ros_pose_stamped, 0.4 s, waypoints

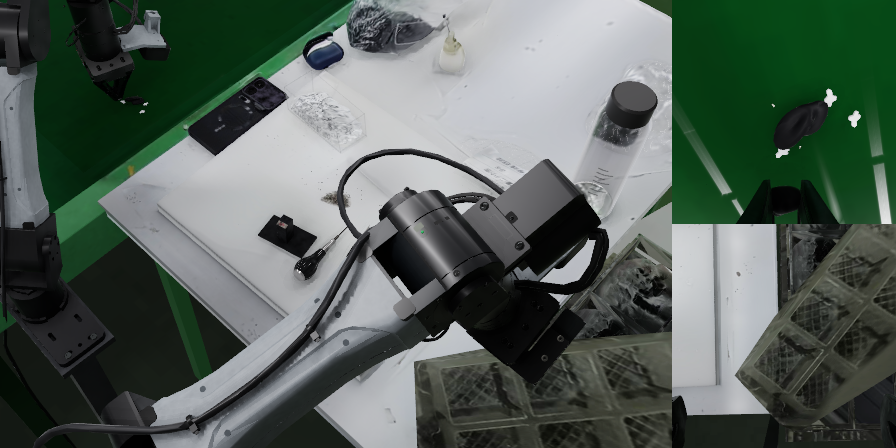R 280 -268 306, 48 3 -87, 3 -100 -1, 98. L 299 499 0, -1 -1 -100, -25 -97 1, 15. Camera -75 -420 960, 39 41 -82, 72 -69 0
right_pose: {position: {x: 0.2796, y: -0.2676, z: 0.3059}, orientation: {x: -0.968, y: -0.014, z: -0.250, w: 0.010}}
right_gripper: {position: 0.0982}
left_pose: {position: {x: 0.2994, y: 0.4993, z: -0.0001}, orientation: {x: 0.992, y: -0.126, z: -0.006, w: 0.005}}
left_gripper: {position: 0.0147}

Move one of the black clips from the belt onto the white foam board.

right_pose: {position: {x: 0.2795, y: -0.2676, z: 0.3060}, orientation: {x: -0.968, y: -0.014, z: -0.250, w: 0.010}}
left_pose: {position: {x: 0.3136, y: 0.4466, z: 0.0726}, orientation: {x: 0.999, y: -0.027, z: 0.025, w: -0.017}}
left_gripper: {position: 0.0109}
